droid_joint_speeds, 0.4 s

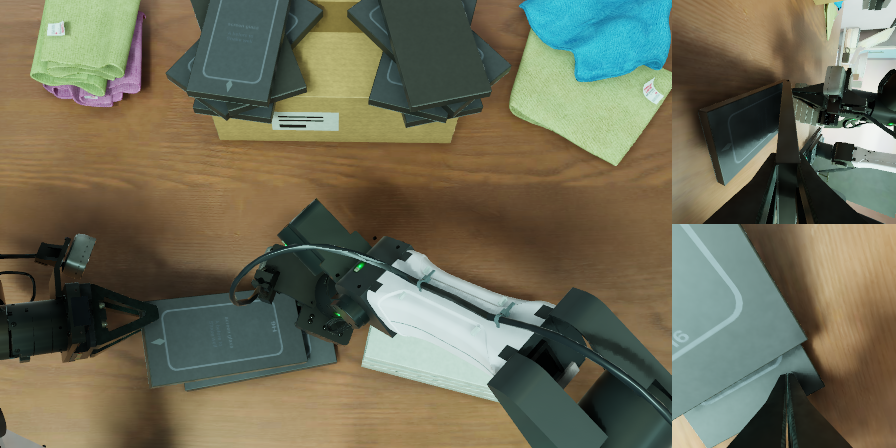R joints 47 107 59 -24 -8 -24, 247 39 28, 12 31 -94, 94 -33 1, 0. L joints 35 102 47 -72 57 46, 214 232 106, 23 -88 -43, 6 -42 90, 13. Camera 32 11 904, 35 0 -94, 0 -100 0

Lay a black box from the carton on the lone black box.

[0.00, 0.00, 0.00, 0.00, 0.00, 0.00, 1.00, -0.07, 0.07, 0.00, 0.10, 0.01, -0.06, 0.72]
